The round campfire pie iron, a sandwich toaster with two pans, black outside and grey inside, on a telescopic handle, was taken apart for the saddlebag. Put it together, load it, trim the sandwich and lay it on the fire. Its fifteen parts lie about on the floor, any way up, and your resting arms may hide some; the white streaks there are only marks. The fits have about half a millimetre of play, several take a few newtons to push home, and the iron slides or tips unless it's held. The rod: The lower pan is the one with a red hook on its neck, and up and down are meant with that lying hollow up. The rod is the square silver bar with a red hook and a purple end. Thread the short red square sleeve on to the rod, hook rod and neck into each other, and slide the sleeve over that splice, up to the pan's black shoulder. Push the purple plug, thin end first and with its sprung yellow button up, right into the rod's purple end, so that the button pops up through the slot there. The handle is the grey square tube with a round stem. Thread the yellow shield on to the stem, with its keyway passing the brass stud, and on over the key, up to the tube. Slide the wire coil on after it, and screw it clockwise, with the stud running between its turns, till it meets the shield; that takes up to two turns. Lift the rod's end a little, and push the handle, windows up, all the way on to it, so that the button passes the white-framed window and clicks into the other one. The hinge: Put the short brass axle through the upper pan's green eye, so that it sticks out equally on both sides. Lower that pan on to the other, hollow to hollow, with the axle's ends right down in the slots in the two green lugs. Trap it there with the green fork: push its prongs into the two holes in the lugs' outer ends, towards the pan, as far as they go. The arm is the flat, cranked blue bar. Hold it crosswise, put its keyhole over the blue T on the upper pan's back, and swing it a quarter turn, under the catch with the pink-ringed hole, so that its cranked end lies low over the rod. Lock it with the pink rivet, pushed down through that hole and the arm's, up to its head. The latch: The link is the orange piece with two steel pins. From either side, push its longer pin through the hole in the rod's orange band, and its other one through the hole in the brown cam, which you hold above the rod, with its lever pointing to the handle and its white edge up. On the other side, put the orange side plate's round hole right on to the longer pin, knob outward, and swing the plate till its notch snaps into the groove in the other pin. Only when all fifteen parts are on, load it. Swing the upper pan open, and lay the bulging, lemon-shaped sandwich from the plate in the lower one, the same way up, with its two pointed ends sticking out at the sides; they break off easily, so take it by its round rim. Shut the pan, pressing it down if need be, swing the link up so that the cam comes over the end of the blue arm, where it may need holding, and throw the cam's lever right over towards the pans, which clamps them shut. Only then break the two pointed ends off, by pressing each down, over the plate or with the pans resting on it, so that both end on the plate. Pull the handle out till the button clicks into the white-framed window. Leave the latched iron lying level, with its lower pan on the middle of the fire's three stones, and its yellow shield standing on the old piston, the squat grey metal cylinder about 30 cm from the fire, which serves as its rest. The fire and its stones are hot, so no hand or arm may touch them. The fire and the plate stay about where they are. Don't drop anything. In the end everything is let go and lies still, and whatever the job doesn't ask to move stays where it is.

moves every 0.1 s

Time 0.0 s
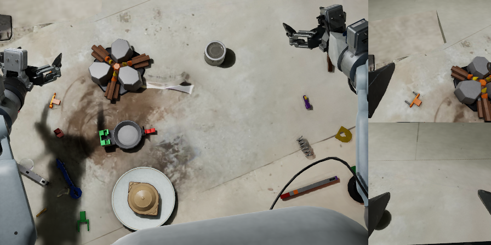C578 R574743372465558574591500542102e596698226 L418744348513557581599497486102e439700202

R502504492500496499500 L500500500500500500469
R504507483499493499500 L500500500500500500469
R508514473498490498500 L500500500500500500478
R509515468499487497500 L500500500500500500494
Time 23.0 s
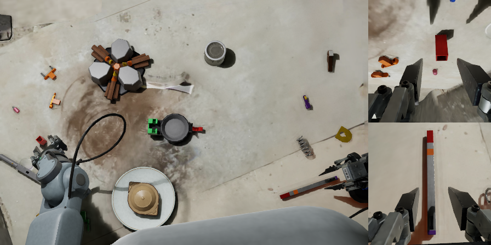C578 R599791272442579479465500594037e636668225 L407789297455579543431500428041e440694181

L497501498e495499501
hold
hold
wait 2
R498504498 L499507501500499499500
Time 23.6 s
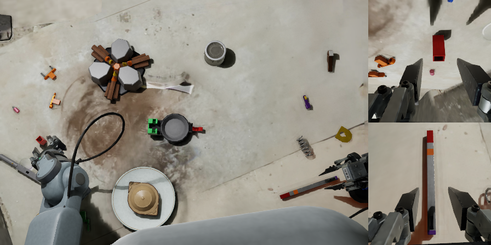C578 R599791272442579479465500594037e636668225 L406789296455579542432500427041e439694182

R495507495500501501500 L497514503500498499500
R492510495 L497514503
R492511495 L498511503
R493508497 L499508502
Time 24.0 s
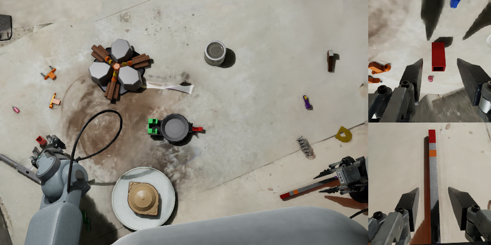C578 R596795270442578479466500594037e634670225 L404794298454579541433501426041e439696185

R494507499e501499504 L499507503
R495506499e502498505 L499506503e493500507
R497505498 L499505503e492500506
R498505499 L497504502
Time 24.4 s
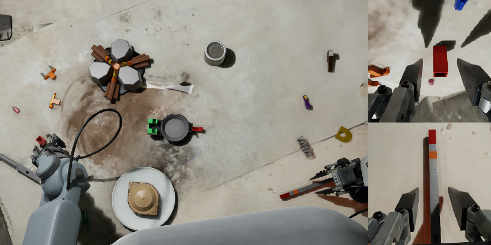C578 R594797270441578479466500594037e634671226 L403796299455579541433501425041e438696187

R496505499 L498505502
R495505499 L497505503
R497504499 L498503502
R499503500e503497505
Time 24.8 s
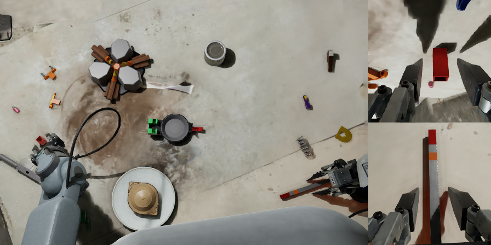C578 R592799269441578479466500594037e633672226 L402798299455579541433501425041e437696188

R501502500500500499464e504496505 L500500500500500500460
R502501500500500499464 L501500500500500500460
R500500501500500500476 L500500500500500500473
R500500500500500500491 L500500500500500500485
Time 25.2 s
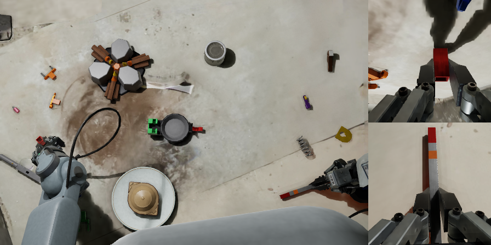C578 R593799269442579479466500594011e634671227 L403798299455579541433501426016e437696188

R500500500500500500490 L500500500500500500485
R500500500500500500490 L500500500500500500485
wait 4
R500489499 L500489500
R500479499 L500479500
R498473503 L502470502
R494471506500501500490 L504468502500499499490
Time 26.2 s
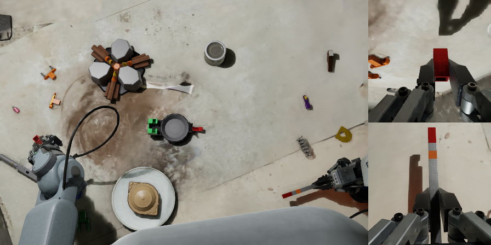C578 R593793269442579479467501594011e638666226 L403791299454579541434500425016e437695186

R486480516501504500490 L514469503499498495490
R479491524501505501490 L521470504498498492490
R478496525500505501490 L522474505498498493490
R479498527500506500490 L525480504498497493490
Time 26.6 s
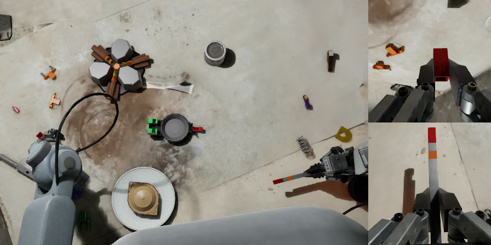C578 R585788278441579484475501597011e638666226 L410780299461585535437503423016e439695185

R477500528501506500490 L531485504497496490490
R474500529501506501490 L533486505497496489490e504505511
R484500520500504501490 L519488506499498493490e492501509
R484500520500504501490 L518493505498498494490
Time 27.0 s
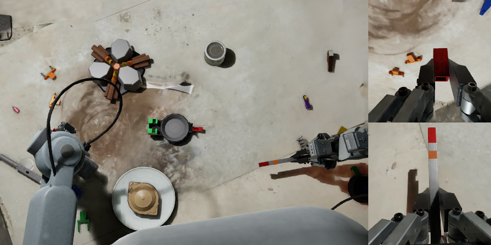C578 R577788287439578489482500598011e635670228 L420776300470590531441508420016e441697188

R481502524500506500490 L526498502496497491490
R475500529501507500490 L534498505497497489490e503505515
R484500520501504500490 L519497504498497494490e491501511
R484499520501504501490 L519497503497498494490
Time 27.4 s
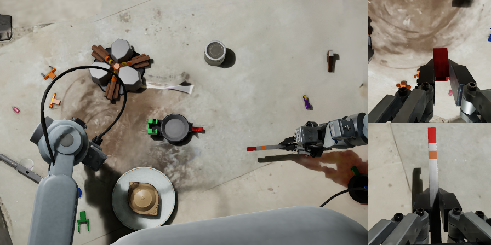C578 R569789295438578494490500599011e631675230 L431776301480595525446511416016e442699193

R481501525500506500490 L529499502496497491490
R476501529500507500490 L534500503496496489490
R479502525500506500490 L534500503495495488490e497503517
R482503518500504500490 L534499503495495488490e490501518
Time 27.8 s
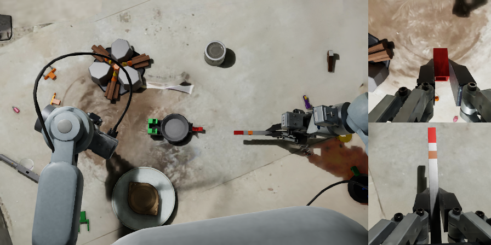C578 R560790306438579499500500600011e625681233 L446776302497598517455514412016e445701199

R486504514500503500490 L528499503496497491490
R487506508 L531500501495497490490
R487509504 L536501501495495488490e497501516
R488509501 L531500503496495489490e488499515
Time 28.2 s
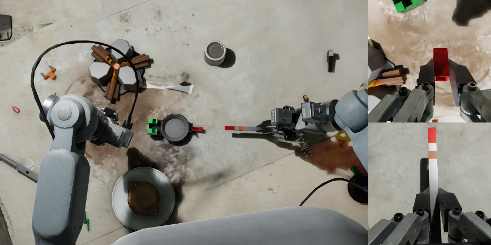C578 R554792308438579501502500600011e621684235 L460776303513598512463516408016e444702205

R494504501 L528501501495497491490
L533500502495496489490
L533500502495496489490e496500513
L530501502495496490490e489498514
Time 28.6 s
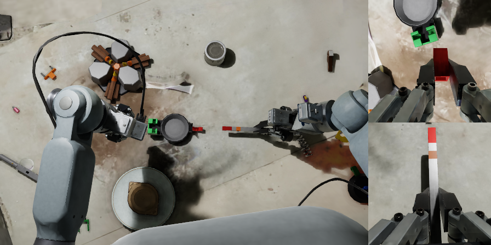C578 R553793308438578501502501600011e620685235 L473776304527596507470515406016e444702210

L530501502495496490490
L532501501495496489490
L533500501495496489490e498500511
L534500501495495488490e493498512
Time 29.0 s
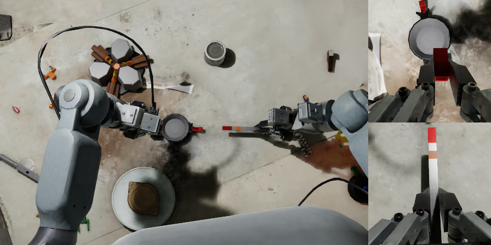C578 R553793308438579501502500600011e620685235 L488776306545589503480513403016e444702215

L528502500495497491490
L529502500495497490490
L536500502495495488490e501500511
L532501501495495489490e495498510
